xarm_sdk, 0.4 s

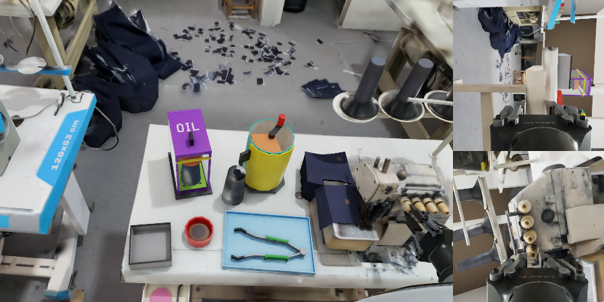R 361 -299 197, 95 -5 -32, -30 19 -93, 20. L 149 274 -57, 99 -7 -8, 8 -1 100, 35. Camera 10 200 854, 62 -10 -78, -6 -99 8
right.set_servo_cartesian([360.7, -298.8, 196.7, -108.8, 9.6, -96.6])
right.set_gripper_position(166)
left.set_servo_cartesian([149.1, 273.9, -57.4, 94.8, -0.3, 85.9])
left.set_gripper_position(291)

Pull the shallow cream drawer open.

right.set_servo_cartesian([360.5, -299.7, 195.9, -115.9, 42.5, -111.7])
right.set_gripper_position(0)
left.set_servo_cartesian([92.8, 275.7, -58.3, 95.1, -0.2, 85.9])
left.set_gripper_position(0)
